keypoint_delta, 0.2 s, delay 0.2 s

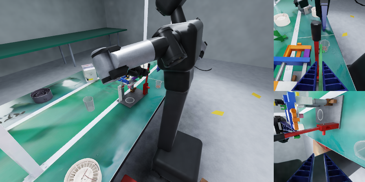R 182 450 999, -54 49 -68, 30 87 40, 24. L 75 428 881, 53 46 71, 81 -2 -59, 13. Camera 644, 0 56 83, 100 0 0

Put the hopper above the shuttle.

R475495523486550547497532549 L479482472496500503503499498
